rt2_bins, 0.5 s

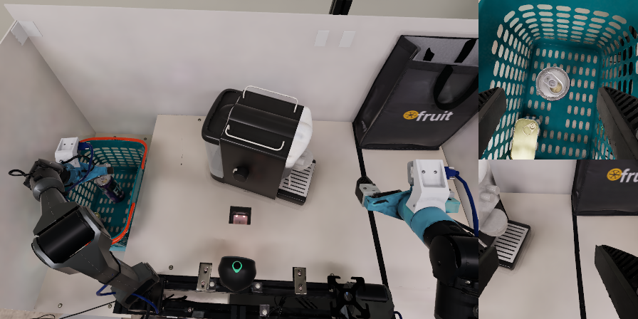R 206 -291 493, 79 -2 -62, 1 -100 5, 93. L 320 508 246, 50 6 -87, 13 -99 1, 85. Camera -93 28 1072, 51 2 -86, 5 -100 1

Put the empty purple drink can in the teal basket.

0 128 128 128 128 128 128 0 113 127 183 130 114 139 3
